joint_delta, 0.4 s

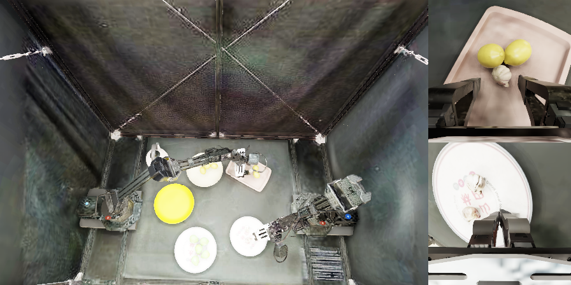R joints 22 -3 62 -2 6 -88, -104 -204 17, -16 36 -92, 35 -85 -40, 0. L joints 26 56 -39 -24 44 42, 230 -170 23, -5 -57 -82, -100 8 0, 49. Camera -233 1 1252, 45 1 -89, 3 -100 0

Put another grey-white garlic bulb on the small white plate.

R501505506514507487500 L494527465506505489501
